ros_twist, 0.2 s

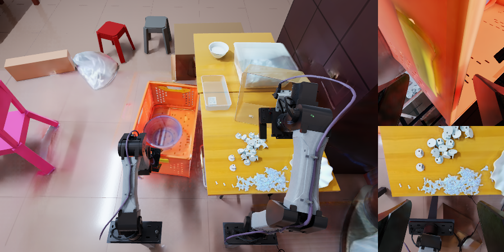R 276 -273 812, 51 0 -86, 2 -100 1, 87. L 432 189 273, 64 -11 -76, 75 -12 65, 86. Camera -114 28 1449, 55 -1 -84, 1 -100 2

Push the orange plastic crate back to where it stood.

right_twist: {linear: {x: 0.000, y: 0.000, z: 0.000}, angular: {x: 0.00, y: 0.00, z: 0.00}}
right_gripper: {position: 0.087}
left_twist: {linear: {x: -0.015, y: 0.003, z: 0.021}, angular: {x: 0.01, y: -0.01, z: -0.04}}
left_gripper: {position: 0.087}
